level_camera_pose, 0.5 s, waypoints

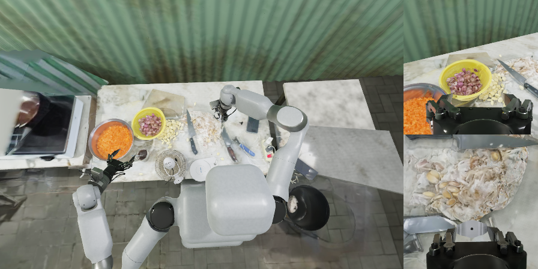R 107 1211 505, -7 100 -2, -32 0 95, 55. L -404 1034 241, 28 57 77, 94 1 -35, 88. Camera 1308, -1 95 31, 100 1 0
R527803376493600498468500595055 L399758310528557577594501465088

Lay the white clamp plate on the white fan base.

R503803335495600495425500567043
